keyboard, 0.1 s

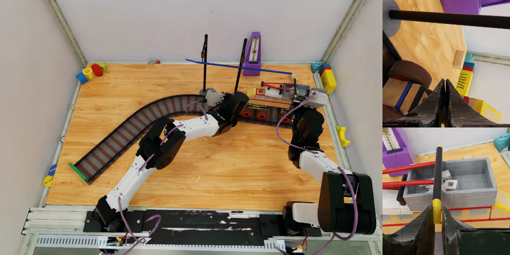R 359 762 572, 17 0 98, 98 14 -17, 7. L 187 860 664, 18 34 92, 24 -93 30, 0. Camera 953, -2 86 51, 100 2 0

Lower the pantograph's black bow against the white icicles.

R> z22
